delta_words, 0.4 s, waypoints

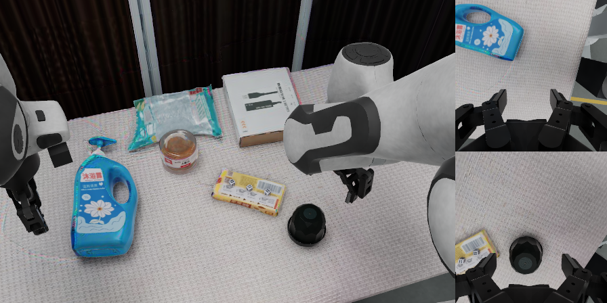R 200 805 560, 1 100 0, 69 -1 -72, 85. L -300 671 418, -2 100 -2, 43 -1 -90, 58. Camera 949, 0 78 62, 100 0 0

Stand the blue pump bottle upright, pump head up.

R right 0 open 1 L right 1 down 81 away 168 tipnear 6 ccw 33 tipleft 3 open 1
